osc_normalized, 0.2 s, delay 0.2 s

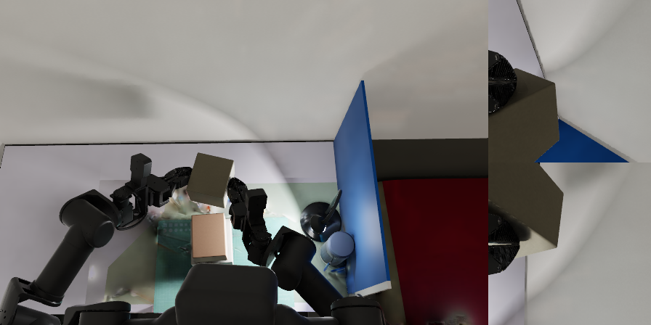R 430 6 273, 85 27 -45, 19 -96 -22, 0. L 462 140 277, 58 -61 -54, -56 -78 28, 0. Camera 28 -30 1456, 37 0 -93, -1 -100 -1

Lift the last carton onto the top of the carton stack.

[-0.135, 0.012, 0.010, -0.006, -0.001, 0.069, 1.00, -0.167, 0.023, 0.010, 0.006, 0.000, 0.088, 1.00]
